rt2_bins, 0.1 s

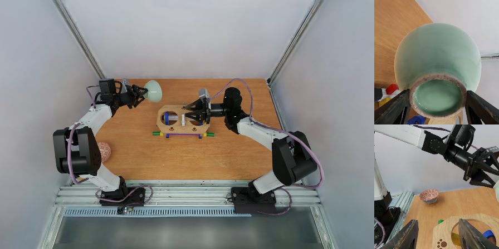R 296 0 283, -2 100 -3, 99 2 -16, 39. L 453 221 212, 63 -65 -42, 10 -47 88, 52. Camera -107 4 858, 51 0 -86, 0 -100 0

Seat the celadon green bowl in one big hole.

0 128 128 128 128 128 128 150 121 121 132 119 128 123 222
